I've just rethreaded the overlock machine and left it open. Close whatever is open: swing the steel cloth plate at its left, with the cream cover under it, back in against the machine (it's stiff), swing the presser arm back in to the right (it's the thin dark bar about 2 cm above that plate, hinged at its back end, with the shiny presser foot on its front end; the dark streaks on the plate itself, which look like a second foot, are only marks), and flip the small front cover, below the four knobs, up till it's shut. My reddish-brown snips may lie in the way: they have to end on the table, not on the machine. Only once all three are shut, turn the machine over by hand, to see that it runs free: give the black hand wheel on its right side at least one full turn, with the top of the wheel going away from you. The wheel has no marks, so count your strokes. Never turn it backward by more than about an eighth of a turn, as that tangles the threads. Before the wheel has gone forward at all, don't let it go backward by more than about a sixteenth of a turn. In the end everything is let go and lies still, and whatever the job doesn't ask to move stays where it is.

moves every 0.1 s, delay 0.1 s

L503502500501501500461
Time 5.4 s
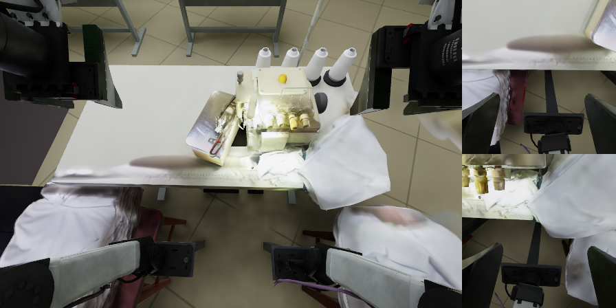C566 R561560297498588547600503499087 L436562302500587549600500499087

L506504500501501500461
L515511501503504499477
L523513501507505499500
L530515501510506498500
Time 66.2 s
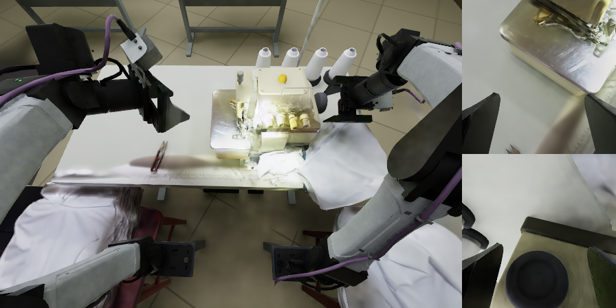C566 R576617343491594533497532405087 L466585321575542551557496418086

R506490514531497501500
R506488513532497500500
R503485514533497500500
R500483513533497499500
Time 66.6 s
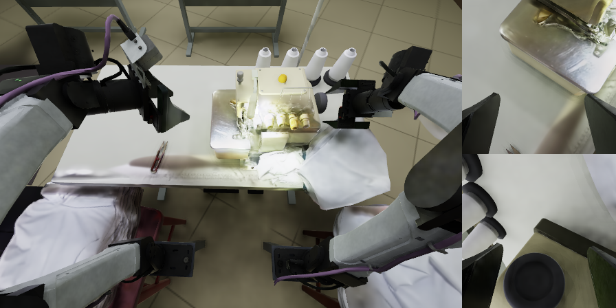C566 R577617343491581558497558419087 L466585321575542551557496418086

R497481514534497500500
R497480514534498500500
R498479513533498500500
R498478512531498499500
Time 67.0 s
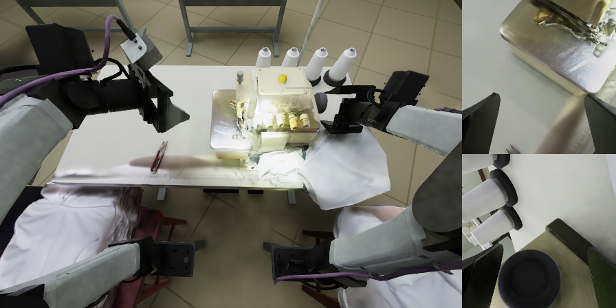C566 R575617343490563577497577437087 L466585321575542551557496418086

R498476511527498499500
R497476509523498499500
R499480507516498499500
R499486503511498500500
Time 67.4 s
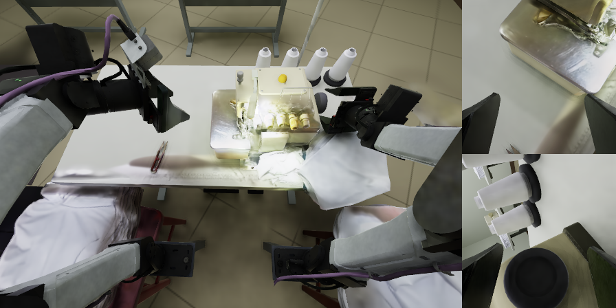C566 R575614346491546588498588453087 L466585321575542551557496418086

R499491501506498500500
R498496498504498501500
R497499497502498501500
R497499497
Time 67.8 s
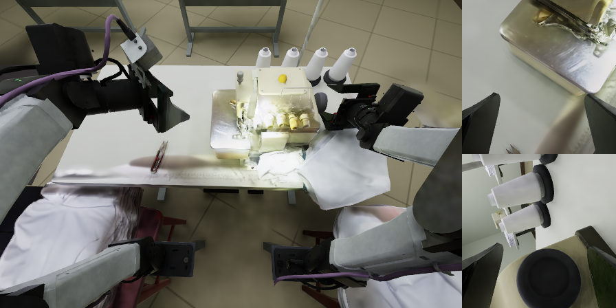C566 R575612347491542590499590457087 L466585321575542551557496418086

R493502499
R490504502
R490504503
R489504503
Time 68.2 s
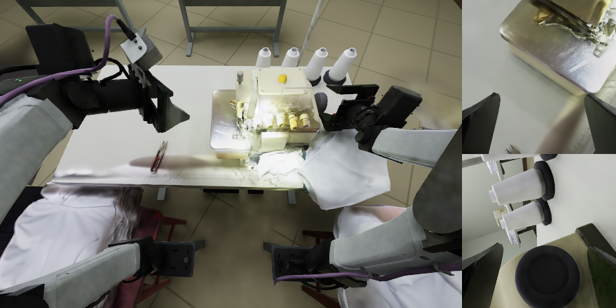C566 R574612346490541591498591459087 L466585321575542551557496418086

R488505503
R489506502
R491506502
R492505502
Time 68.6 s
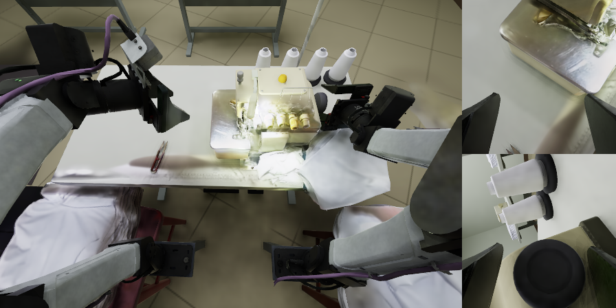C566 R570612347487540591498591459087 L466585321575542551557496418086

R493504502499503499500
R495503502499503499500
R498502502500503498500
R501501502500503498500
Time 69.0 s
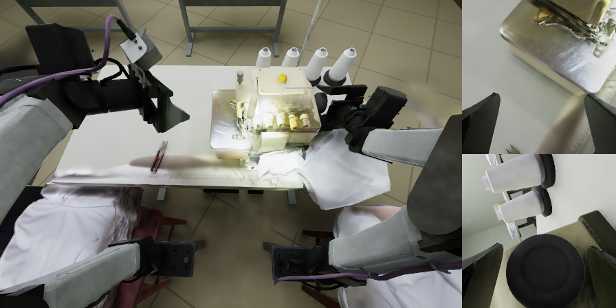C566 R567613347486541590498591459087 L466585321575542551557496418086

R502501502500503498500
R502501502500503498500
R501501502499503498500
hold
